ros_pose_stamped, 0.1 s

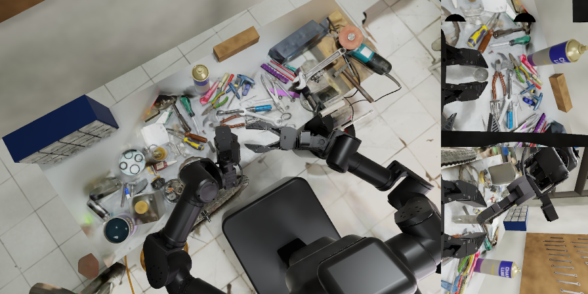R 458 -18 165, 55 81 -18, 83 -56 0, 58. L 501 49 125, 46 -20 -87, -41 -91 0, 31. Camera 397 134 1110, 8 -5 -100, -49 -87 0
right_pose: {position: {x: 0.4582, y: -0.0185, z: 0.1655}, orientation: {x: -0.679, y: -0.357, z: -0.566, w: 0.301}}
right_gripper: {position: 0.0578}
left_pose: {position: {x: 0.5010, y: 0.0491, z: 0.1251}, orientation: {x: 0.945, y: -0.201, z: 0.254, w: 0.053}}
left_gripper: {position: 0.0307}

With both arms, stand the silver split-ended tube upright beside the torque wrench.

right_pose: {position: {x: 0.4579, y: -0.0185, z: 0.1653}, orientation: {x: -0.679, y: -0.357, z: -0.566, w: 0.301}}
right_gripper: {position: 0.0576}
left_pose: {position: {x: 0.5009, y: 0.0487, z: 0.1231}, orientation: {x: 0.945, y: -0.200, z: 0.253, w: 0.055}}
left_gripper: {position: 0.0116}
